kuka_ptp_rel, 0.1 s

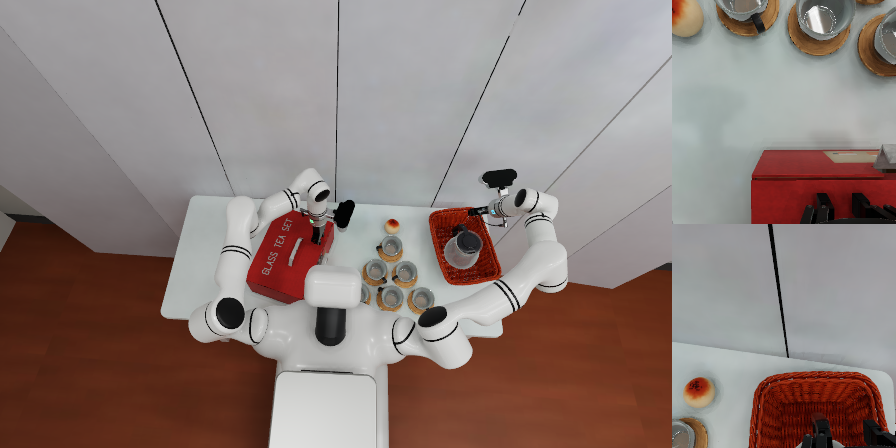R joints 50 41 -153 -58 127 51 -25, 463 -446 249, 41 8 -91, 21 -98 0, 33. L joints -82 -96 136 52 -83 -84 53, 380 67 149, 0 0 -100, -96 27 0, 24. Camera -180 -20 1355, 46 3 -89, 7 -100 1

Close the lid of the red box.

R: GRIP(33.5)
L: GRIP(20.4)
